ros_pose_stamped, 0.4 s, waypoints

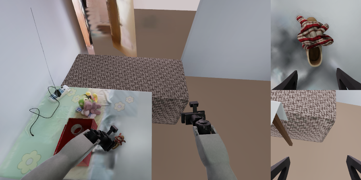R 584 -286 234, 76 -7 -65, 2 -99 14, 89. L 438 223 102, 15 -31 -94, -70 -71 12, 59. Base. Camera 159 62 995, 63 0 -78, 1 -100 0
right_pose: {position: {x: 0.5838, y: -0.2862, z: 0.2338}, orientation: {x: 0.906, y: 0.040, z: 0.416, w: 0.059}}
right_gripper: {position: 0.0893}
left_pose: {position: {x: 0.4383, y: 0.2226, z: 0.1022}, orientation: {x: 0.914, y: -0.366, z: 0.131, w: 0.116}}
left_gripper: {position: 0.0594}
base: {forward: 0.0000, left: 0.0000, turn_left: 0.000}

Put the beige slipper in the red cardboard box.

right_pose: {position: {x: 0.5838, y: -0.2865, z: 0.2337}, orientation: {x: 0.906, y: 0.040, z: 0.416, w: 0.061}}
left_pose: {position: {x: 0.4447, y: 0.2164, z: 0.0986}, orientation: {x: 0.919, y: -0.356, z: 0.135, w: 0.105}}
left_gripper: {position: 0.0600}
base: {forward: 0.0000, left: 0.0000, turn_left: -0.001}
